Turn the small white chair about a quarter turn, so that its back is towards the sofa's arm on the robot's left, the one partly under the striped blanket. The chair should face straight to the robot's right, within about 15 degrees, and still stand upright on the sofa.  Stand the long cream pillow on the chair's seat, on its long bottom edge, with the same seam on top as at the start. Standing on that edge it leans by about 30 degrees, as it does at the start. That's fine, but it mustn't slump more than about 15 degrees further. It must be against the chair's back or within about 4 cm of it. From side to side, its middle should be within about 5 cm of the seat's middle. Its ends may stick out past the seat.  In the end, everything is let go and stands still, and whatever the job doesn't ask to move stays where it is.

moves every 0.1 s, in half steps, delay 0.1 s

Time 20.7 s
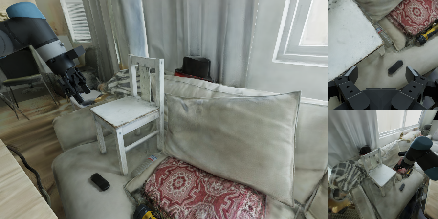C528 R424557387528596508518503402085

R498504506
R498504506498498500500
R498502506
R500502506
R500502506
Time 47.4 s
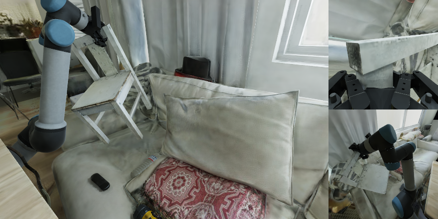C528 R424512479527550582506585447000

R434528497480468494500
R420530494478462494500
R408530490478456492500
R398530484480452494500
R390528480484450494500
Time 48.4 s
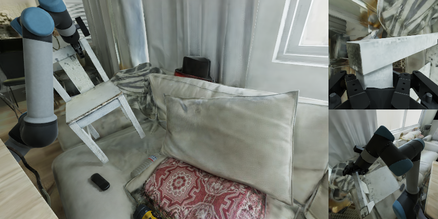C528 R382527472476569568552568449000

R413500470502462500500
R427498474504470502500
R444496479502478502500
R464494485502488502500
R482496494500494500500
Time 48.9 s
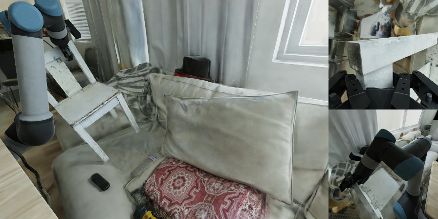C528 R368527468461568563560570462000

R492496496
R496498498
R496496498
R496496498
R496496496
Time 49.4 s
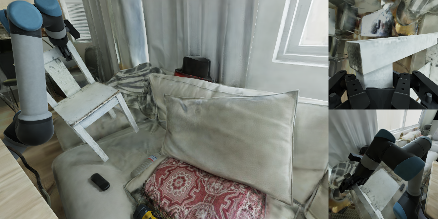C528 R367527467460568562561570463000

R496498498
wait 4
R500502498
R500504498
R500506500
R504510502
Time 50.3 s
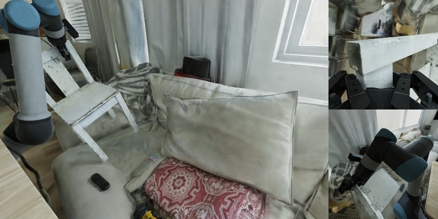C528 R366527467461568562561570463000

R504512504
R504512504
R506514504
R506514504
R506512504
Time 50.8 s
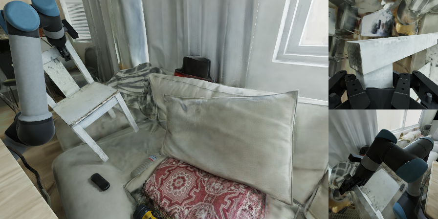C528 R366528467461568562562570463000

R506512504
R506514504
R506514504
R506514504
R506514504
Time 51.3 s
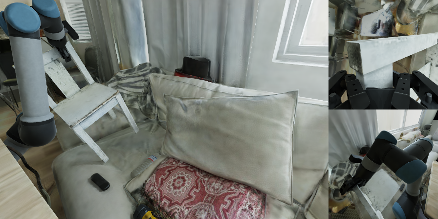C528 R366528467461568563562570463000

R506516504
R506516504
R506516504
R506512504
R506512504
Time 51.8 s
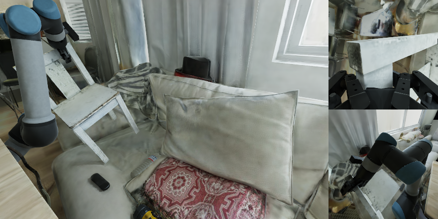C528 R366530467461568563562570463000

R506512504
R504514504
R506514504
R506516504
R506514504
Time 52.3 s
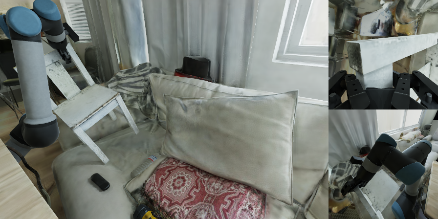C528 R366531467461568563562570463000

R506514504
R506514504
R506514504
R506514504
R506516504
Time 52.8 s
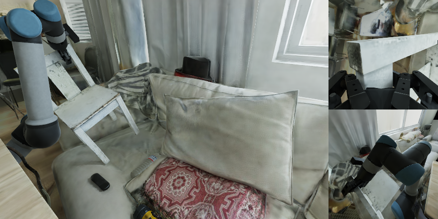C528 R366532467461567563562570463000

R506516504
R500500500500500500500
R500500500
hold
R504508502
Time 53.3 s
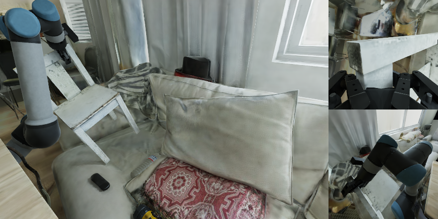C528 R366531466461567563562569464000

R504508504
R504508504
R504506502
hold
hold
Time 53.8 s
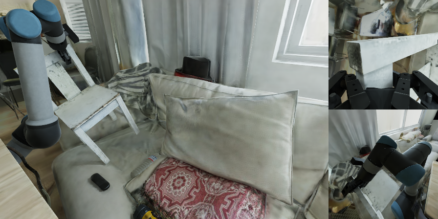C528 R366532466461567563562570464000

hold
R510500508502500504500
R520500514502500510500
R524498518504500512500
R524498518504500512500
R522496518504500512500
R524498520504500512500
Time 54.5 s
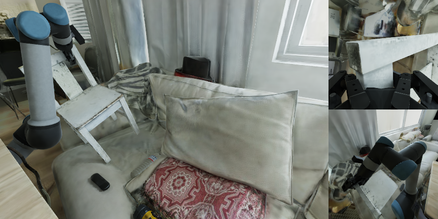C528 R371532470456563564556575465000

R520498518504500512500
R518496520504500510500
R520498522504500512500
R521498524504500512500
R520498522504500512500
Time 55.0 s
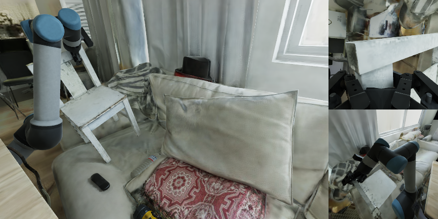C528 R375532475451558565550580467000

R519500524504502510500
R517500524504502510500
R517502524504502510500
R517502526504500510500
R517502526504502510500
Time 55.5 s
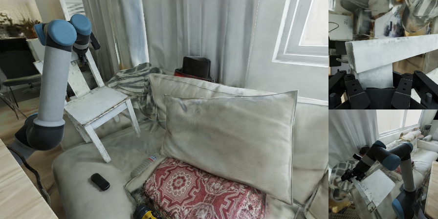C528 R380533480447552567543585468000

R517504526504502510500
R517504524504502510500
R517504526502502510500
R519506526502502510500
R517506526502502510500
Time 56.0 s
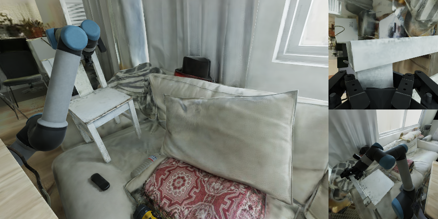C528 R384535487444546569535588469000

R517506526504502510500
R517508526502502510500
R517510526502502510500
R515510526502502510500
R515510524502504508500
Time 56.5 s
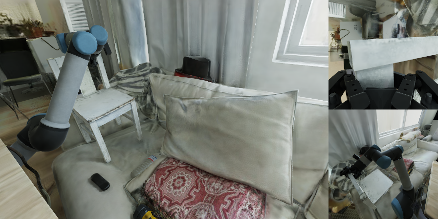C528 R388536492443542571530591471000

R514510522502504508500
R512510520502502508500
R508508514
R508510512
R508510512500502504499
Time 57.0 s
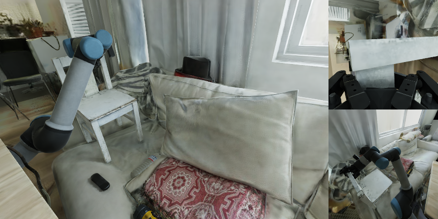C528 R390538496442538572525593472000

R508510514
R510510514500502506500
R508512512
R508510512
R508510510498502504500
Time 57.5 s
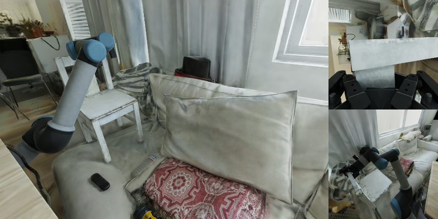C528 R392539498442536573523593472001

R508510510
R506508506
R506510506500500504500
R506508506
R506510506
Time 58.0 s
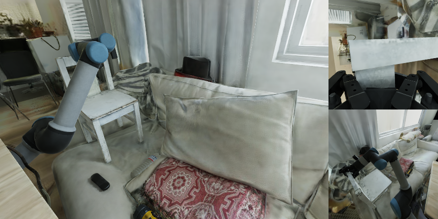C528 R393539500442534574521594472001

R508510506
R506510506498502504499
R508510506
R506510506
R506510506
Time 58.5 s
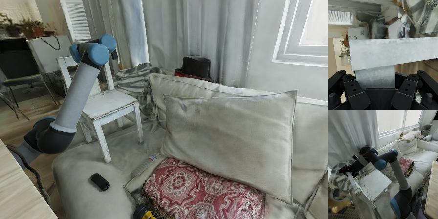C528 R393540501442534574519594472001

R506510506
R506510506
R506508506500500504499
R506508504
R506508506
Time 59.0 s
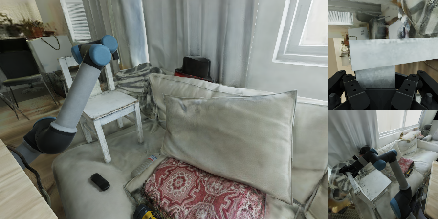C528 R394540502442533574518594473001

R506510504
R506508504
R506508502
R506508502
R504506500
